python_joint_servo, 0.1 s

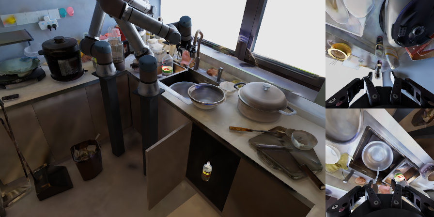R joints 45 -117 144 -128 -66 -62, 386 -257 257, 43 16 -89, -34 94 1, 62. L joints 94 -57 82 -158 -78 -12, 823 455 340, 66 25 -71, -36 93 0, 62. Camera -960 -1035 897, 65 47 -60, 60 -80 2
right.servo_j([0.782, -2.049, 2.511, -2.230, -1.146, -1.088])
right.gripper.move(0.062)
left.servo_j([1.637, -0.995, 1.440, -2.764, -1.357, -0.206])
left.gripper.move(0.062)

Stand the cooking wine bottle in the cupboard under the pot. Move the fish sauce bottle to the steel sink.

right.servo_j([1.166, -1.890, 2.533, -2.668, -1.212, -0.613])
